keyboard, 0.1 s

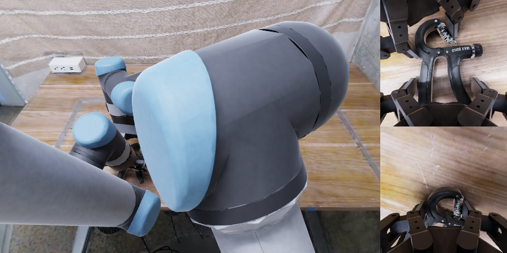R -192 612 473, 7 98 -20, 94 0 35, 56. L -186 618 402, 5 95 29, 99 0 -16, 85. Camera 632, -1 73 69, 100 1 0

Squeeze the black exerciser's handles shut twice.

R> r5 s1 x40 L> r4
